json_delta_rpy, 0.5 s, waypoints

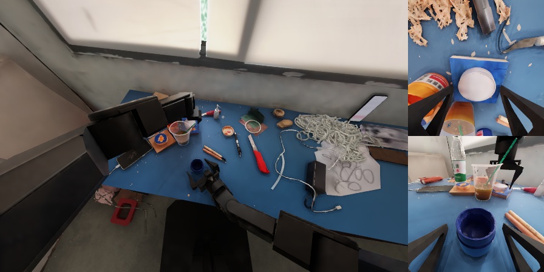R 393 44 30, 79 60 -16, 61 -79 1, 97. L 640 90 38, 0 -1 -100, 4 -100 1, 84. Base. Camera 216 24 614, 51 -2 -86, -1 -100 1

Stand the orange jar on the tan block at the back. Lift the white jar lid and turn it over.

{"right": {"position": {"x": -4.7, "y": 1.2, "z": 11.2}, "rotation": {"roll": 1.0, "pitch": 0.5, "yaw": -0.5}, "grip": 1.00}, "left": {"position": {"x": -4.5, "y": -1.8, "z": 2.4}, "rotation": {"roll": 0.2, "pitch": 1.0, "yaw": 0.7}}}
